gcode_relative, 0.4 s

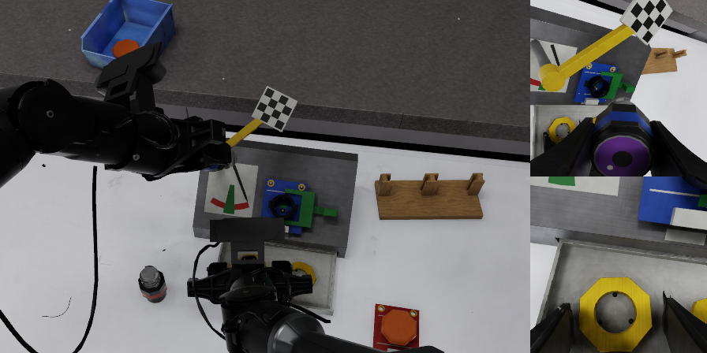R 371 36 22, 64 11 -76, 20 -98 2, 57. L 394 86 247, 48 -52 -70, -5 -82 57, 34. Camera 18 -46 758, 57 10 -81, 18 -98 0

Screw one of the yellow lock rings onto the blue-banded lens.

T1 G91 G1 X0.6 Y0.1 Z0.0 A0.0 B0.0 C0.0 S56.9
T2 G91 G1 X0.0 Y0.0 Z0.0 A0.0 B0.0 C0.0 S0.0
